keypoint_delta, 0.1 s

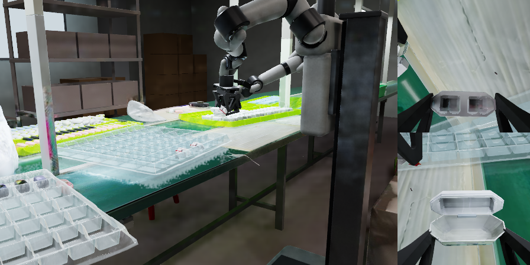R 96 229 1539, -54 47 -70, -79 0 61, 63. L 106 191 1424, -3 99 13, 45 13 -88, 60. Camera 304, 0 20 98, 100 1 0

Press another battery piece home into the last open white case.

R499499499468499524533499475 L465488501520488565548498487
